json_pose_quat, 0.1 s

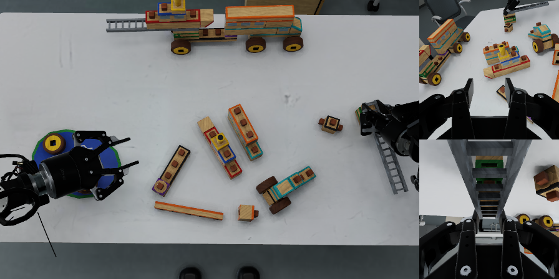R 496 -365 65, 70 16 -69, -22 97 0, 32. L 360 182 187, 42 -80 -44, -91 -33 -26, 46. Camera 166 21 1005, 26 0 -97, -1 -100 0
{"right": {"position": [0.496, -0.365, 0.065], "rotation": [0.390, -0.104, 0.914, 0.043], "gripper": 0.032}, "left": {"position": [0.360, 0.182, 0.187], "rotation": [0.204, 0.654, -0.541, 0.488], "gripper": 0.046}}

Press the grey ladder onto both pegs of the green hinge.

{"right": {"position": [0.497, -0.367, 0.063], "rotation": [0.390, -0.104, 0.914, 0.042], "gripper": 0.000}, "left": {"gripper": 0.047}}
